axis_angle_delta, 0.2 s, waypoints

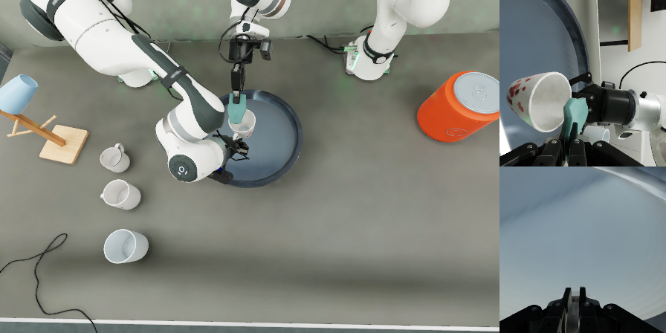R 416 -41 144, -57 27 -78, -41 -91 -2, 13. L 331 -36 265, 84 -13 -52, 51 -8 85, 7. Camera 799 40 936, -34 -5 -94, 0 100 -5

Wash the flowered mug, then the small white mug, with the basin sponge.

right position: -0.6 -0.7 0.0; rotation: -0.67 0.32 0.67 2.8; gripper: 0.0
left position: 0.5 -1.0 -0.5; rotation: -0.82 0.56 -0.15 0.4; gripper: 0.0
